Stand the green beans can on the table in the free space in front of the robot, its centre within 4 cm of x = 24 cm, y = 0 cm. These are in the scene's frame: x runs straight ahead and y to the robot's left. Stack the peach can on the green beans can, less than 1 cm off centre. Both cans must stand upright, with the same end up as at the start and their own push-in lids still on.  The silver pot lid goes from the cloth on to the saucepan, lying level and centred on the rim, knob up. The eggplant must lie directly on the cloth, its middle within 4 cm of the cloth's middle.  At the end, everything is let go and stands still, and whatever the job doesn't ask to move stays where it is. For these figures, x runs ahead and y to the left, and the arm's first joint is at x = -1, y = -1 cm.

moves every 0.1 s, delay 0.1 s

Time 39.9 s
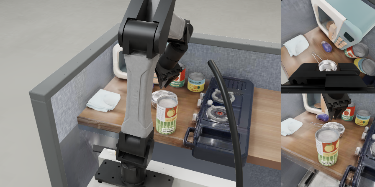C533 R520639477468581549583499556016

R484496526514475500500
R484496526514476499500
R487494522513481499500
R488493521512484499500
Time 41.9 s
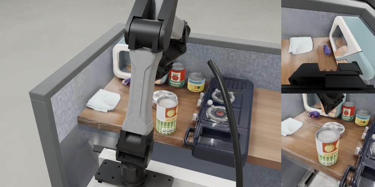C533 R512640490447570548553483583016

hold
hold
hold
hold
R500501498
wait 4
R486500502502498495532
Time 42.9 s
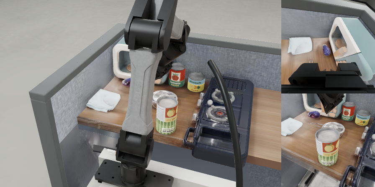C533 R512639491447570548552482583016

R471499505506497489532
R474498505505497490521
R474493509509497485500
R480490517514498481500
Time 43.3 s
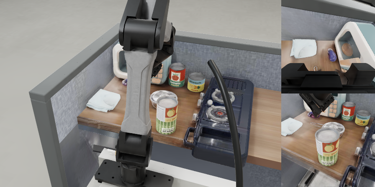C533 R501642490447572545545478587049

R479497520516498477500
R474502522516497477500
R486501522514499481500
R499504523511502486500
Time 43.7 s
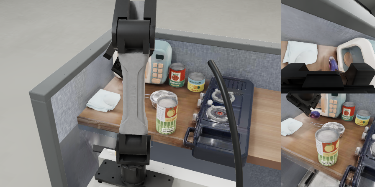C533 R490643493456575550532461586048

R507506523509504490500
R507511522507504492500
R504517517503503493500
R501517512501502494500
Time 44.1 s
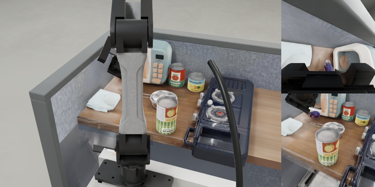C533 R489644499463573557529451582048

R502514510501501496500
R504510510501501497500
R505509511501502497500
R505510511501502497500
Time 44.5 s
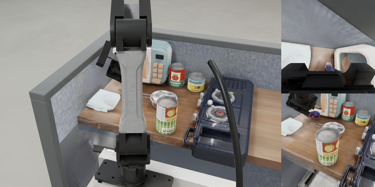C533 R488648501464574557528450582048

R505509512501502497500
R504505511502501498500
R503502510
R503501509
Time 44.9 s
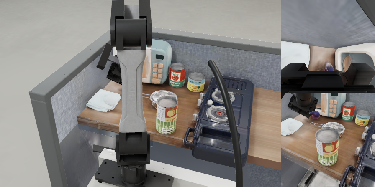C533 R489650502465574557528450582048

R503500508
R503501507
R503501507
R503501506
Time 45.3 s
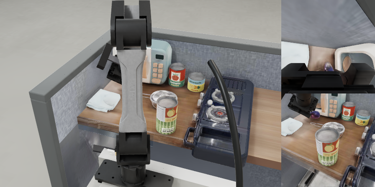C533 R489650502465574558528450582048

R503499505
R502498503
R501499501
hold
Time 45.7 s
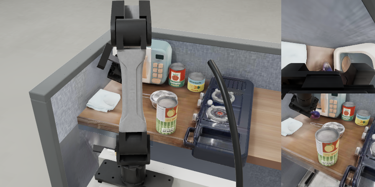C533 R489650504467574558528449581048

hold
hold
R500501499499500500475
R500501499499500500475
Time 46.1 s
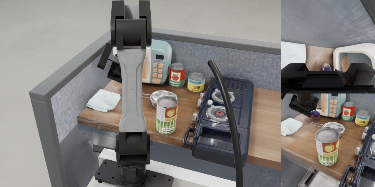C533 R489650504467574559528448581042

R500501499499500500486
R500501499499500500493
R500501499499500500493
R500501499499500500493
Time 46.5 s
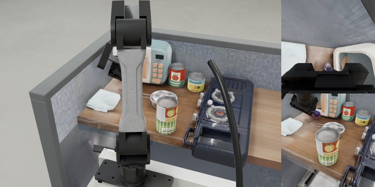C533 R489650504467574559528448581031

R500500499
R500498499
R499490497
R497481496
R489474485500495500490
R481466475501489500490
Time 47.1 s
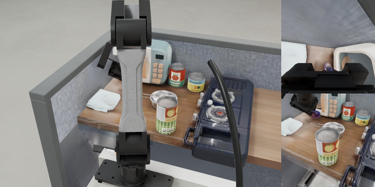C533 R489650503467575557528450582031

R473467465502483500490
R469477457502479501504
R473494458499480501500
R473505455497480501500
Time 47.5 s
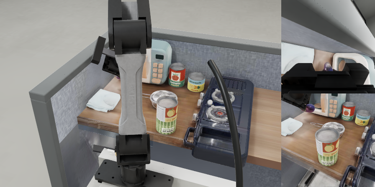C533 R483640497460573555516446583030

R472505456497480501490
R472501458499481502490
R473499463500484502504
R478500470501489502500
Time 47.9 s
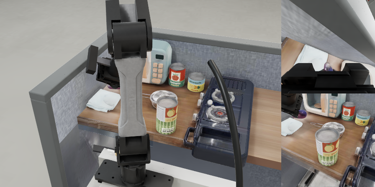C533 R476643485452575544501450586030

R482504473501492502500
R485504477501494502500
R489500484502496502490
R491498492504497503490
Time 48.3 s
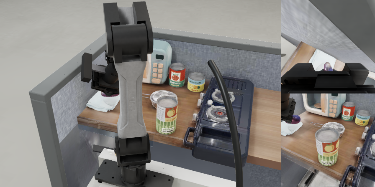C533 R471646477449577538494452588030

R493498497505498503504
R495500498504498503500
R495502497504499503500
R494503497503499503500
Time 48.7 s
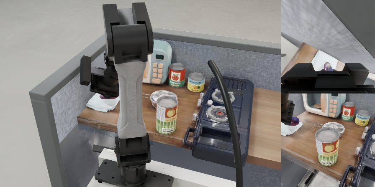C533 R470647476448576539493451587030

R495505496502499502490
R495503496502499502490
R496502497502499502504
R497503496
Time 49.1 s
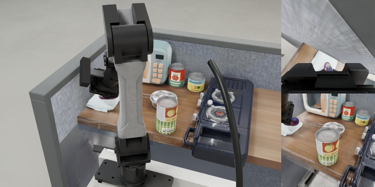C533 R470648477447575540493449586030

R497503496
R497503496
R497503495500499502490
R497502495
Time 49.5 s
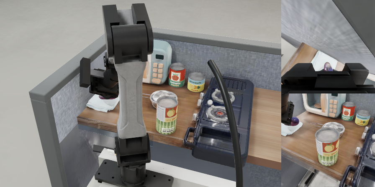C533 R470648477447575540493449585030

R497500497500499502504
R498498500
R498497501
R499498500
